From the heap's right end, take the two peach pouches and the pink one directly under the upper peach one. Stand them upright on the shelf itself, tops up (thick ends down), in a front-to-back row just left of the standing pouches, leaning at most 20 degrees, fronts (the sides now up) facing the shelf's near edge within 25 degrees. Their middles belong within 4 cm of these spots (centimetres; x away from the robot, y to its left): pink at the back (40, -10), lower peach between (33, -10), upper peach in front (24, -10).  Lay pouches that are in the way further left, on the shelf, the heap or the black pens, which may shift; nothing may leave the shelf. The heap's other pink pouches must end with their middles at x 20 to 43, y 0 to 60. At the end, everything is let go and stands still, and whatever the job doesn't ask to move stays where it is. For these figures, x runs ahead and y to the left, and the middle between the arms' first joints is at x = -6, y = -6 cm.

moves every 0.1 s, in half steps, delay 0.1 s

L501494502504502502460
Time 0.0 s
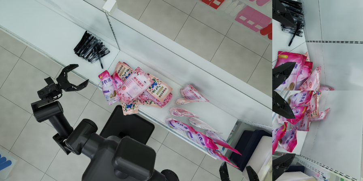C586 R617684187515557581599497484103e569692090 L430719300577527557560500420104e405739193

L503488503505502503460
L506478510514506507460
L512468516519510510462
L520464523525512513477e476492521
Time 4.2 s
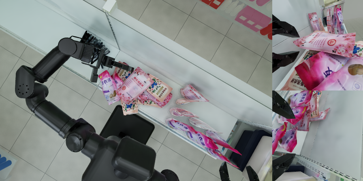C586 R617684187515557581599497484103e569692090 L496717300586549482459585534045e385674266

hold
L507502496
L512506492498502501500
L515508487
L516510488
L518512490
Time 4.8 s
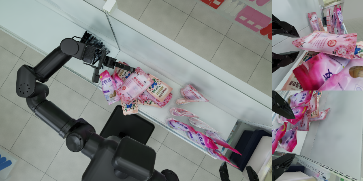C586 R617684187515557581599497484103e569692090 L498717299585549481459585534045e386674267

L519514491
L519514491
L520514493
L522514491
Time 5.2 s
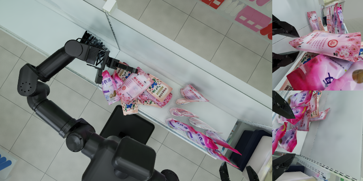C586 R617684187515557581599497484103e569692090 L502719298585549481459585534045e387674268

L520514490
L520516490
L519516491
L512502492496502493460
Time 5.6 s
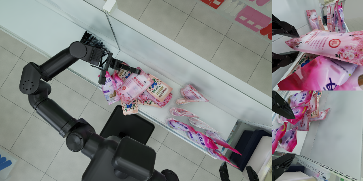C586 R617684187515557581599497484103e569692090 L506722297585549481459585534045e388674269

L502490496495502486460
L496486501497500484465
L491490505497498487475
L494496505499498493477
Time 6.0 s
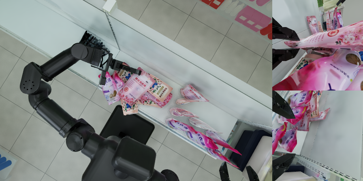C586 R617684187515557581599497484103e569692090 L507719296589539478469589532023e388675269

L495502507500498500478
L495496507501498502479
L494486505500498500480
L484464503500498500480
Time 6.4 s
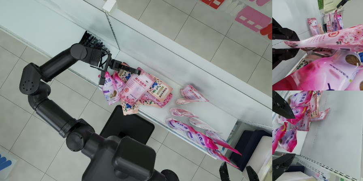C586 R617684187515557581599497484103e569692090 L506718296590537478470590531021e387675268

L476450503
L460438506503498500482
L449434505503498500485
L445426504501488492487
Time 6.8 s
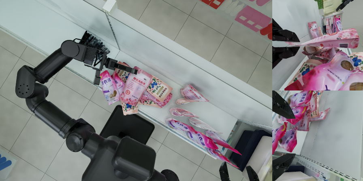C586 R617684187515557581599497484103e569692090 L500709295590539478469590531013e384674265

L445424504500480484489
L439428498498474480489
L438430496500472479489
L434432494499470477490
